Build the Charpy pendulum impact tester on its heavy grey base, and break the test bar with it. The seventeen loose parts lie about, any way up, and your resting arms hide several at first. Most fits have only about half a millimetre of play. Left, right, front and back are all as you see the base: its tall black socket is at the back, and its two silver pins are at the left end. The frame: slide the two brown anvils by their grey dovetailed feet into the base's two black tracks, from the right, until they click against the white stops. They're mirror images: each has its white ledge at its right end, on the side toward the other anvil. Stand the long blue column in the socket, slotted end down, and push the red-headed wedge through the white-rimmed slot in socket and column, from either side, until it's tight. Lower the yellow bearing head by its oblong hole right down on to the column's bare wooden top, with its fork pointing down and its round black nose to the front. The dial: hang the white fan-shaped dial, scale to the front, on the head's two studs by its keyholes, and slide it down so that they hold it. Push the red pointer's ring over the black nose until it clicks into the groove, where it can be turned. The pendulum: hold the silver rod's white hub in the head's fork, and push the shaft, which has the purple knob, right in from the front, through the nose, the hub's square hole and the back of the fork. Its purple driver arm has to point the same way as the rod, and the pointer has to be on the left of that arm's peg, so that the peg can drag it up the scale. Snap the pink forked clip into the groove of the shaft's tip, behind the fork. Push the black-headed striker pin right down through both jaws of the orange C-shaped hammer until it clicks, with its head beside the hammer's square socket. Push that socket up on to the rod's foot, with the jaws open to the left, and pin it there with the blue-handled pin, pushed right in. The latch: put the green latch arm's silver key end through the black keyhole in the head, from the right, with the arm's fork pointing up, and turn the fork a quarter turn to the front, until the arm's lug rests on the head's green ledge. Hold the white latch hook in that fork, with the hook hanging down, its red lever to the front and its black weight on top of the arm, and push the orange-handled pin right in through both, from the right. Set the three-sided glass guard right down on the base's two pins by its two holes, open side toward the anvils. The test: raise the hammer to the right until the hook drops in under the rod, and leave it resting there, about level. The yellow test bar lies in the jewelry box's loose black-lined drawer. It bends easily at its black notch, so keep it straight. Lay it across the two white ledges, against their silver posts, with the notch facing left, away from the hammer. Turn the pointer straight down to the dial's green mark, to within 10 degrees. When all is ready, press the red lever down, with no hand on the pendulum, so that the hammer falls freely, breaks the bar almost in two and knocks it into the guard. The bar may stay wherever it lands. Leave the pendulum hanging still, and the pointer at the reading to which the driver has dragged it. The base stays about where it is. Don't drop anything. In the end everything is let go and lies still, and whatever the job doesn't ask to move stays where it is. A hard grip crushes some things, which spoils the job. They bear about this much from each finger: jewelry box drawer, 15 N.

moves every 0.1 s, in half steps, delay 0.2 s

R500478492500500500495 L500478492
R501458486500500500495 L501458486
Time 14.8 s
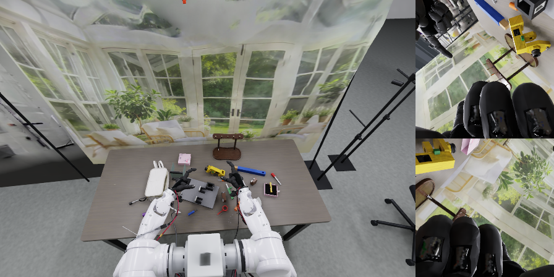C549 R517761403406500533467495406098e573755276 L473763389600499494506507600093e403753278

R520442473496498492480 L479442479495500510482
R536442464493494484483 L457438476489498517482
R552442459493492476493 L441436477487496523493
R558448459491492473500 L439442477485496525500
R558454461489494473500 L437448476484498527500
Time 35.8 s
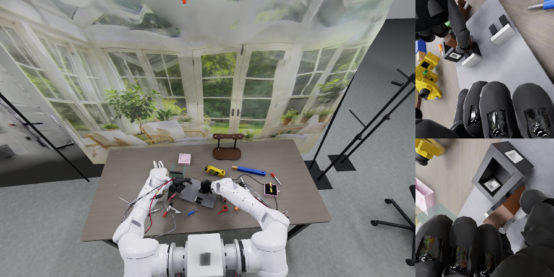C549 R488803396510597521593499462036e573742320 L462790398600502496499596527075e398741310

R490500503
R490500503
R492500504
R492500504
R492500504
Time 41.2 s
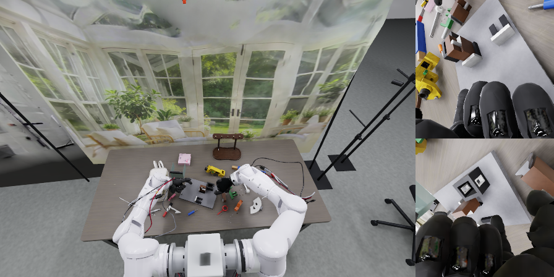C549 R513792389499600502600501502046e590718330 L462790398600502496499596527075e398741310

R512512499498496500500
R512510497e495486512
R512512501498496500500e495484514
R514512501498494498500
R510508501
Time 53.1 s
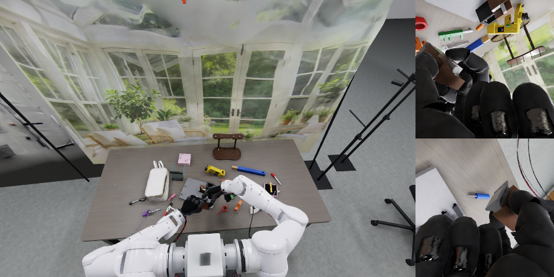C549 R490780361457549424557450435020e591729319 L483775359556580521544450574038e378732280

hold
hold
hold
R500500500500500500519
R500500500500500500519
R500500500500500500516
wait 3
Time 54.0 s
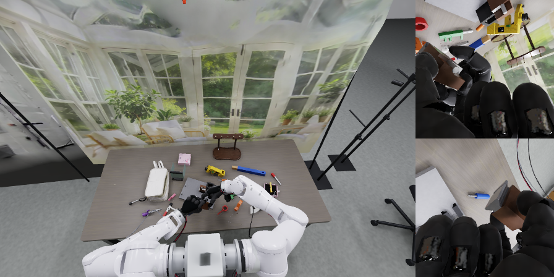C549 R490780361457549424557450435033e591729319 L483775359555581521545450574038e378732280

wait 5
R504488508
R509476519
R515468527
R517468527
R517468525
R515466525
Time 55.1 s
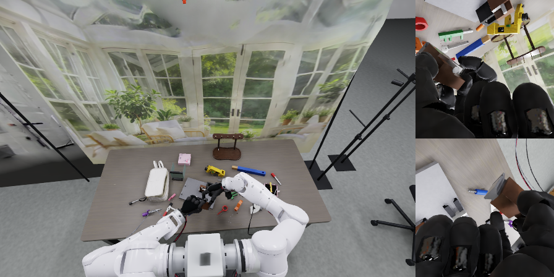C549 R491776363457548424557449435033e591728321 L483775359555580521545450574038e378732280

R509480519
R505494510
hold
hold
hold
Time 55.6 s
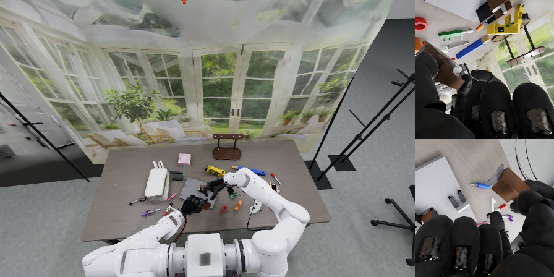C549 R494770367457549424557450435033e591726322 L483775359555580521545450574038e377731280

R511506517 L480496493
R520510533 L461494486
R528522542498512502540 L457500488504508508490
R532532540496520506540 L466506492505518514490
R535544522493528510521 L488510507509524517490
R532548508493534510500 L503516518513526519490
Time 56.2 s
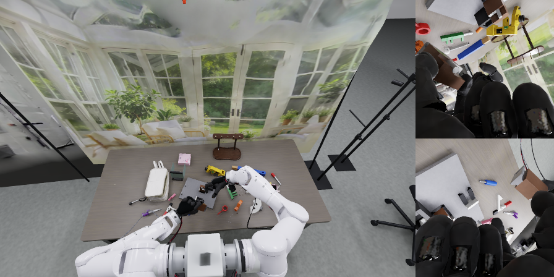C549 R498773374453548426555450433062e591726322 L477774357554582520549450571038e374726280

R528548496491536510500 L513518521513528519490
R526546493493534512500 L515518521511528519490
R526548493493534510500 L517518523511528519490
R527548491491534510500 L517518521511528519490
R525548489491534512500 L517518521511528519490
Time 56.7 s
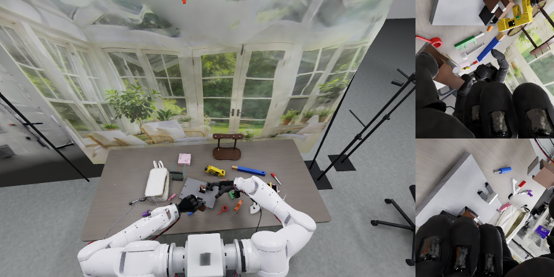C549 R504783377429539442538452421073e597728312 L478779360544588516573454551038e375727286

R527548491491534512500 L517518521513528519490
R517532491494520506500 L519516521513528519490
R506514492498506500500 L519518521511528519490
L519518521511528519490
L519518521511528519490
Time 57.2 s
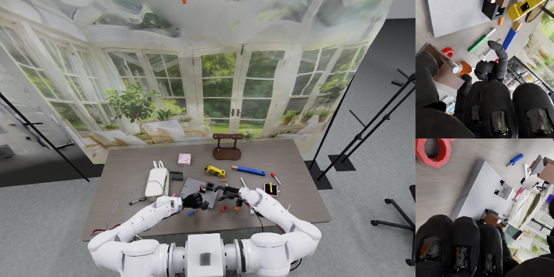C549 R509792376414530459522450416073e600730303 L483783364533593515590464525037e380730297

L519518521511530519490
L519518521511530521490
L519518521511528521490
L519518521511528519490
L517520519511530519490
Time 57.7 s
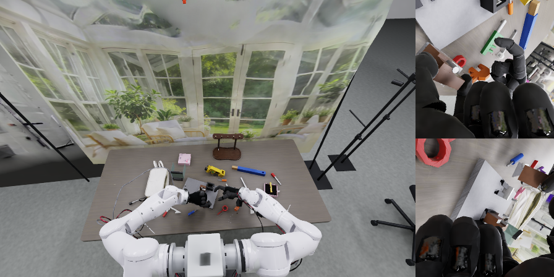C549 R509792376414530459522450416073e600730303 L486787368521596517598478500037e386731309

L517520519513530519490
L513522523511526519490
L507524520507520516490
L501522518505516512490
L495518512504508506490
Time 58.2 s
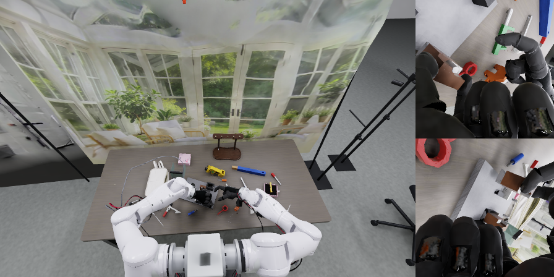C549 R509792376414530459522450416073e600730303 L490792373511597523596495474037e395729322

L491514510
L490514505
L490514505
L490514505
L490514505
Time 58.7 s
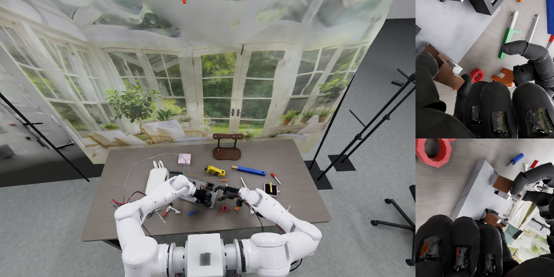C549 R509792376414530459522450416073e600730303 L489796376508597525595501467037e398727326

L494510504
L498504502
hold
hold
hold
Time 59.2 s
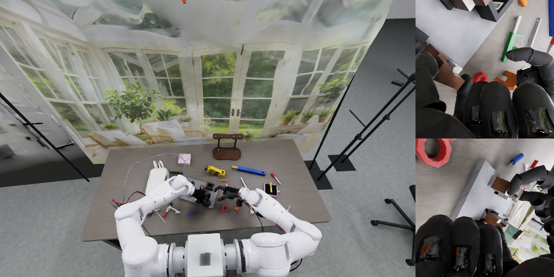C549 R509792376414530459522450416073e600730303 L488798377508597525595501468037e398727326

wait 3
L498500502
L494498502500498500490
L494500502
L494500502
L496500502
L496500502
L494500502
L494498502
L494498504
L494500502
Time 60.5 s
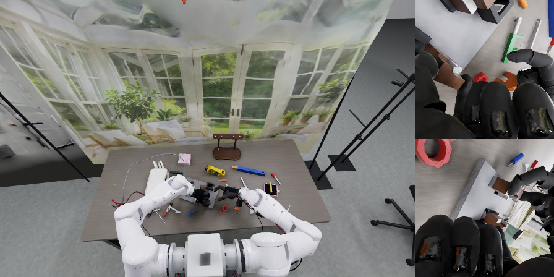C549 R509792376414530459522450416073e600730303 L487798377507597525595501468037e398727326

L492500504
L490500503
L490500503
L490500503
L490500503
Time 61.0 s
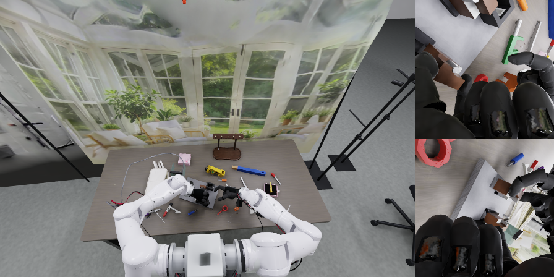C549 R509792376414530459522450416073e600730303 L485798378507597525595501468037e397727326

L488500503
L488500503
L488500505
L490500505
L490500503
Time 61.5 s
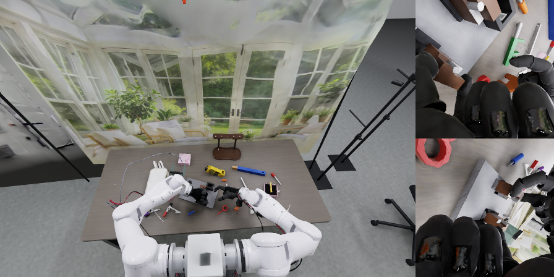C549 R509792376414530459522450416073e600730303 L483798379507597525595501468037e396726325

L490500503
L488500503
L488500505
L488500505
L490500503
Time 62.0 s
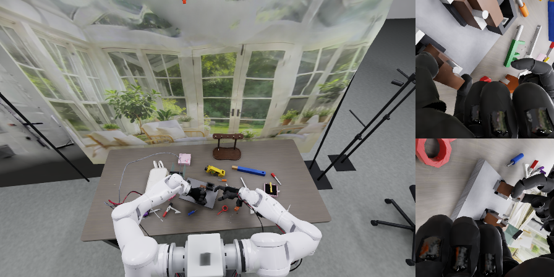C549 R509792376414530459522450416073e600730303 L481798379507597525595501468037e396725325

L488502503
L488502505
L488502505
L492500504
L492500504
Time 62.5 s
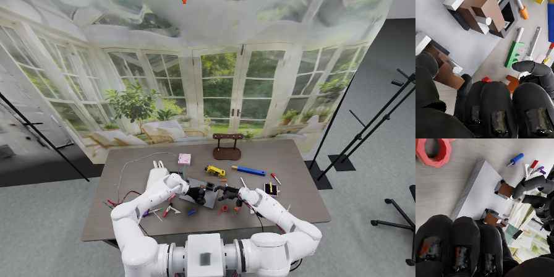C549 R509792376414530459522450416073e600730303 L479798380508597525595501468037e395725325

L492500504
L490502503
L490500503
L492500504
L494500502
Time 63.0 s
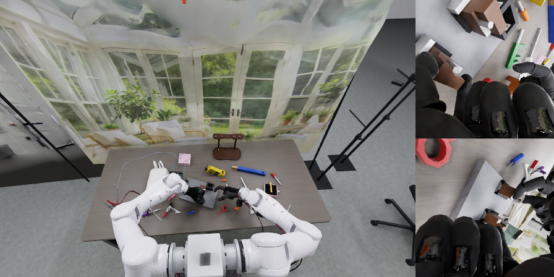C549 R509792376414530459522450416073e600730303 L478798380508597525595501468037e395724325

L494500502
L494500502
L500500500
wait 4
L500500500500500500518
L500500500500500500518
L500500500500500500516
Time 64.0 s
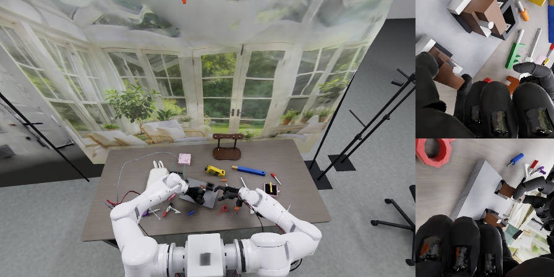C549 R509792376414530459522450416073e600730303 L478798380507597525595501468037e395724325

hold
hold
hold
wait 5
R523502521505502488471 L498484496
R544504543509502476471 L496466492
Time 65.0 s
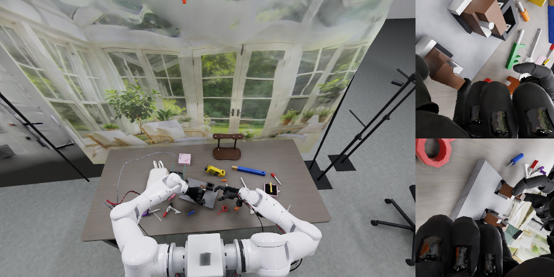C549 R509792376414530459522450416073e600730303 L477798380507597525595501468050e395724325

R534498536507502482488 L498470496
R534498538509502482500 L498462494
R544504543509502476500 L497448488
R534500536507502482500 L496456494
R534500538507502482500 L498480498
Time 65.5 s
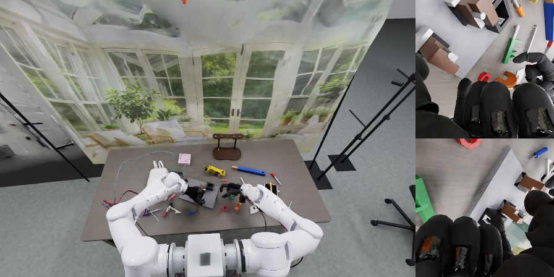C549 R516793382419544462514452413044e601727305 L477792378507597524595501468050e392722324

R544504545509502476500
R534498536509502484500
R532498536509502482500
R546506543509502474500
R532500536507502482500
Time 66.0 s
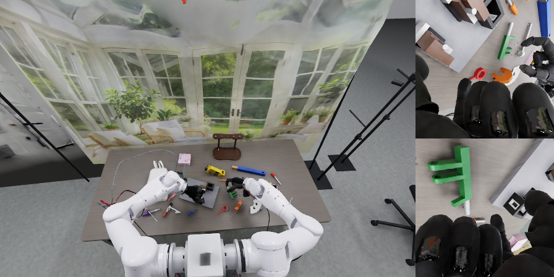C549 R527794393428562468503458409044e601725308 L477787377507597525595501468050e389720323

R530500536507502484500
R540504542509502476500
R532500536507502482500
R530498536507502484500
R542504542509502476500
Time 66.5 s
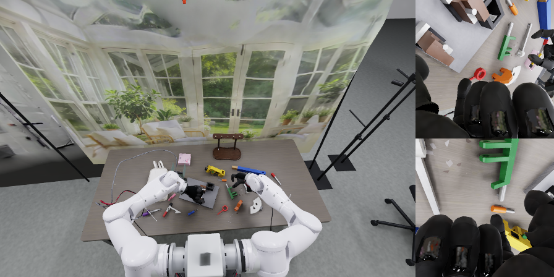C549 R536795401440576474495464407044e600724311 L477787378507597525595501468050e389720323

R530502534507502482500
R528500536507502484500
R542504544509502476500
R532502534507502482500
R528502534507502484500
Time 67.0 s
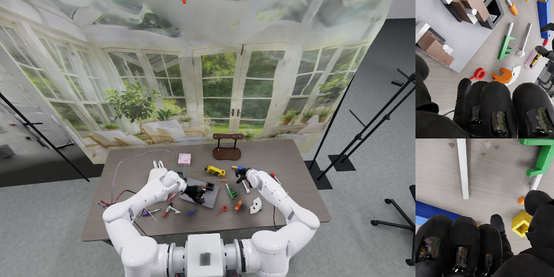C549 R546795411454587482487473404044e598723315 L477787378507597525595501468050e389720323

R540506542509502476500
R530502536507502482500
R528500536507502484500
R542504544509502476500
R532502534507502482500
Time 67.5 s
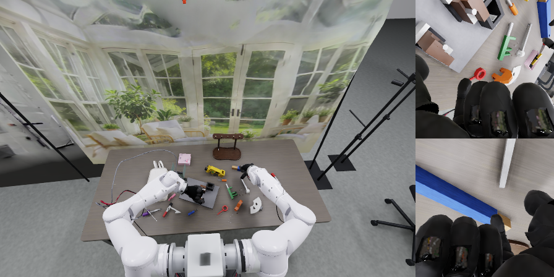C549 R555796419468594488482482403044e596722319 L477787378507597525595501468050e389720323

R526502532507502484500
R530502536507502482500
R530502536507502482500
R515500521505502490500
R513500517502502492500
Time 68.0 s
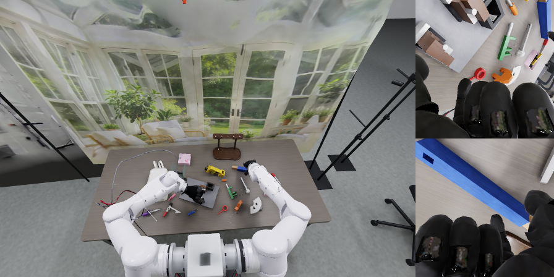C549 R565797429486599496478493403044e592723324 L477787378507597525595501468050e389720323

R515500517504500492500
R515500519504500492500e488508507
R511502515502502492500
R507504510500502494500
R507504510502500494500
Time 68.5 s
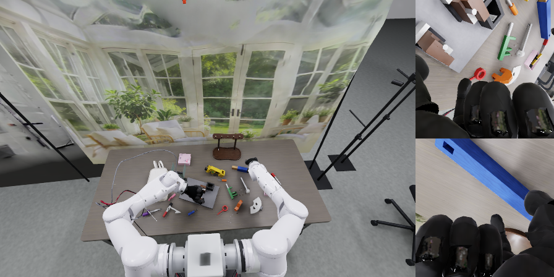C549 R569797434494600500477498403044e590723326 L477787378507597525595501468050e389720323

R509502511
R507500510502500496500
R506500508
R500500506
hold
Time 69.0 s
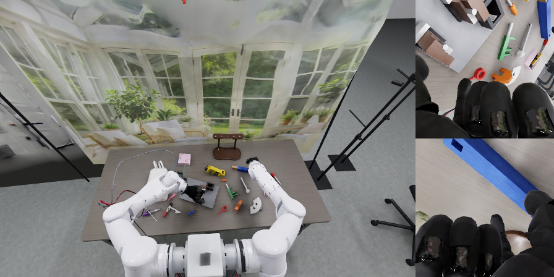C549 R572798436498600501476501403044e588724327 L477787378507597525595501468050e389720323

hold
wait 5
R500504500
R500510500
R500516500
R500520498
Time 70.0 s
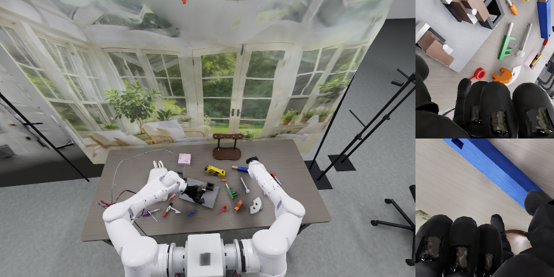C549 R571798436498600502476501403044e588724328 L477787378507597525595501468050e389720323

R500516496498502498500
R500516496
R498516498
R500518498
R500520498
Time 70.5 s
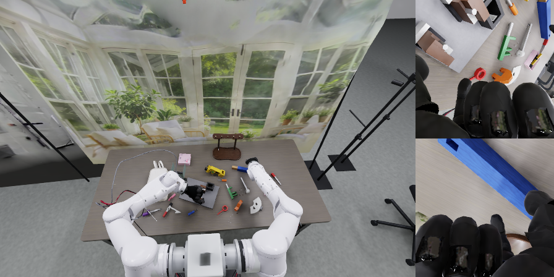C549 R571801437499600502475501403044e586725328 L477787378507597525595501468050e389720323

R500516498498500500500
R500516496
R500516498
R500520496
R500516496
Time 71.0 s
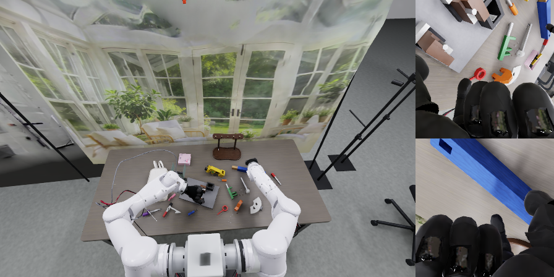C549 R571804437499600501475501403044e584726329 L477787378507597525595501468050e389720323

R500516496
R500516498
R500520496
R500514496
R500512496498500500488
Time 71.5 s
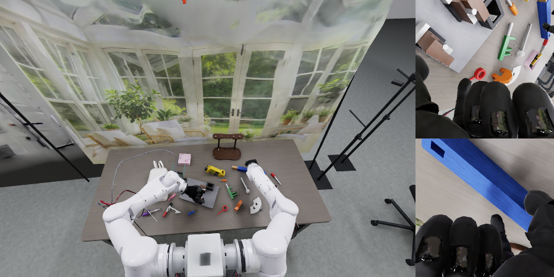C549 R571807437499600501475501403044e582727330 L477787378507597525595501468050e389720323

R500510498498500502488
R500510498500500500494
R500508498
R500506498
R500504496
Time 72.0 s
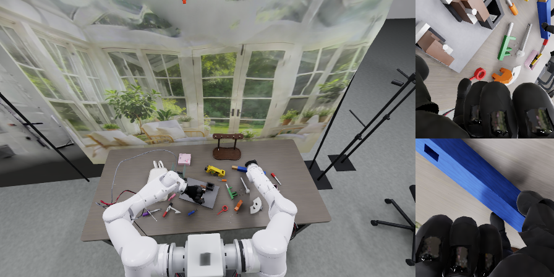C549 R571809437499600501476501403033e581728330 L477787378507597525595501468050e389720323

R500504498
R500504498
R502504496
hold
hold
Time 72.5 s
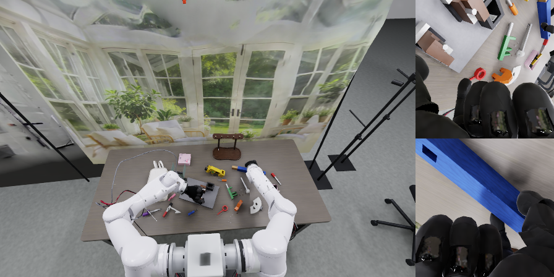C549 R571810437499600501475501403033e581728330 L477787378507597525595501468050e389720323

hold
hold
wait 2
R500500500500500500469
R500500500500500502469
R500500500500500500482
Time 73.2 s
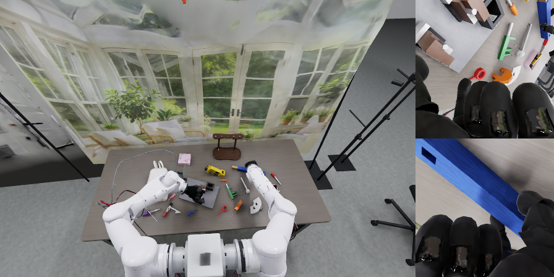C549 R571810436499600501475501403027e581728330 L477787378507597525595501468050e389720323

R500500500500500500482
R500500500500500500482
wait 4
R500478500
R500456500
R484434497503500510490
R466426494507500520490
R453432483510500529490
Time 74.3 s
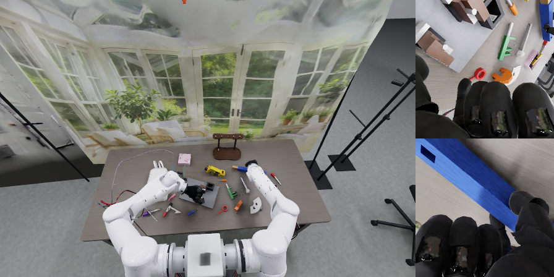C549 R571807435499600500476500403021e583727329 L477787378507597525595501468050e389720323

R447442475510502533490
R443448473510502533490
R439450473510500533490
R437452472512500535490
R440454471512502537490
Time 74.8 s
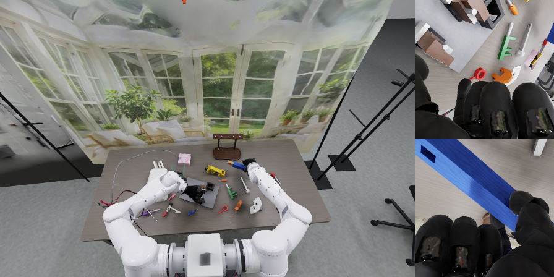C549 R560792431475597507474500403021e593725321 L477787378507597525595501468050e389720323

R442460471510502537490
R442462471510500535490
R463476480507500522490
R461478480507500522490
R451470477508502529490
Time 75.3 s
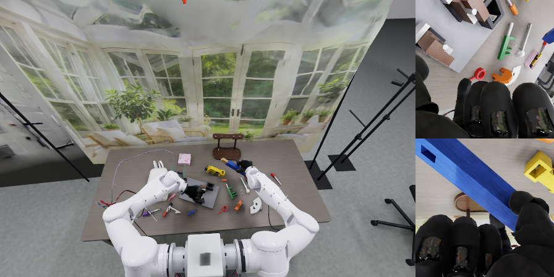C549 R544781424446583516474501404021e598726312 L477787378507597525595501468050e389720323

R461478482507500522490
R461480480507500522490
R449474477508502531490
R457480480505500522490e491524479
R455484479507500522490e487528477
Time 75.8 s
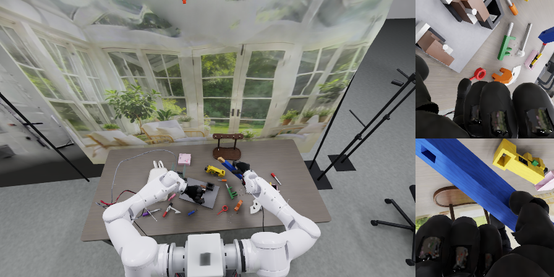C549 R534776420431570521473501404021e599729307 L477787378507597525595501468050e389720323

R447474479510502533490
R457484480505500524490
R457488480505500524490
R447478479510502533490
R430480468510500539490
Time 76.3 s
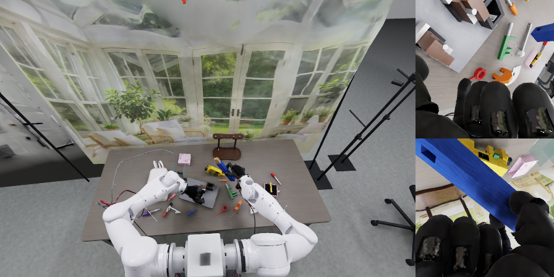C549 R523771414417551524472501404021e596735302 L477787378507597525595501468050e389720323

R432484466510502537490
R434486468510502539490
R436490470508500537490
R459498482503500522490
R465506486503500518490
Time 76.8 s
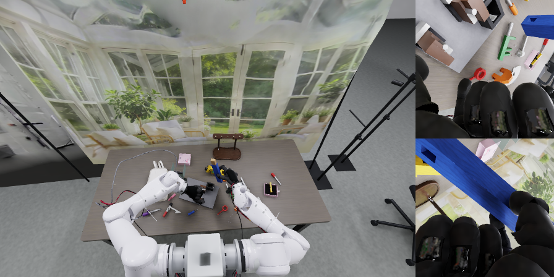C549 R508766408407521529470502405021e589743297 L477787378507597525595501468050e389720323

R467506486505502520490
R465514484505500518490
R475510489503500514490
R488514495502502506490
R494514498
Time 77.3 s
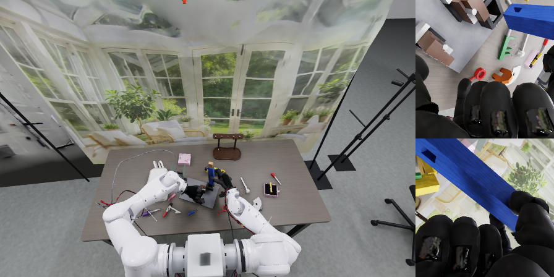C549 R498767403405501530470500405021e581749295 L477787378507597525595501468050e389720323

R498516500
R498514500
R498514502
R498512502
R498506502
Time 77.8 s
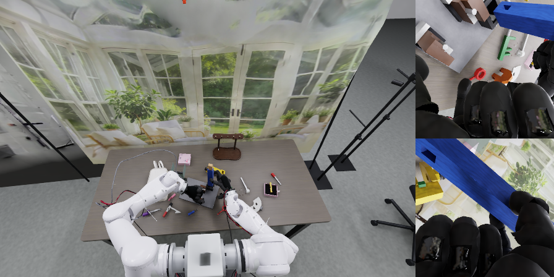C549 R497770403405500531469500405021e579751294 L477787378507597525595501468050e389720323

hold
R498496502
R498494502
R498494502
R498496502
hold
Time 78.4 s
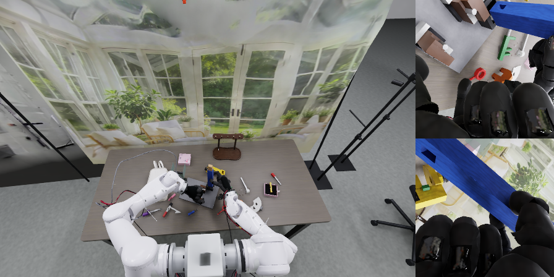C549 R497773403405500531469500405021e578751295 L477787378507597525595501468050e389720323

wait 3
R500502500
R500504500
R500506500
R498506500500498502490
R498506500
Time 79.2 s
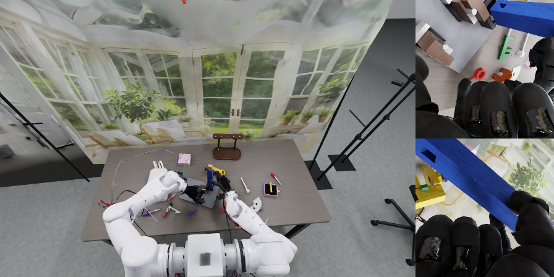C549 R497773403405499531469500405021e578751295 L477787378507597525595501468050e389720323

R500506500
R500506500
R500504500
R500504500
R500504500
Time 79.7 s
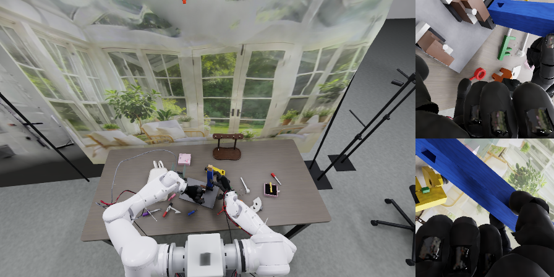C549 R497774403405499530470500405021e577752295 L477787378507597525595501468050e389720323

R500504500
R500504500
R500506500
R500510500
R500512500
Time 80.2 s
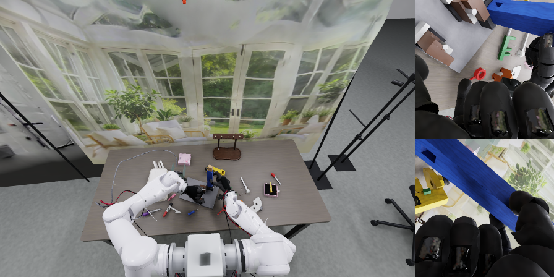C549 R497775403405498530470500405021e577752295 L477787378507597525595501468050e389720323

R500512500
R500510500
R500510500
R500510500
R500510500
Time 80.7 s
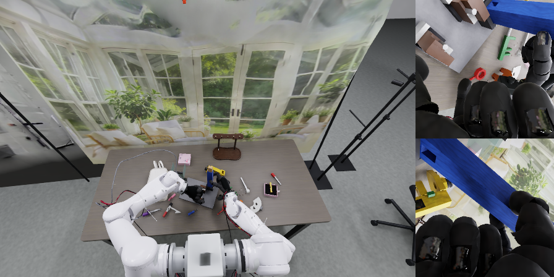C549 R497777403405498530470500405021e576752295 L477787378507597525595501468050e389720323

R500510500
R500512500
R500512500
R500510500
R500510500
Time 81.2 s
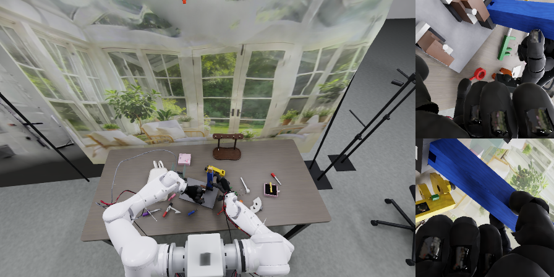C549 R497779403405498530470500405021e575753296 L477787378507597525595501468050e389720323

R500510500
R500508500
R500506500
R500506500
R500506500
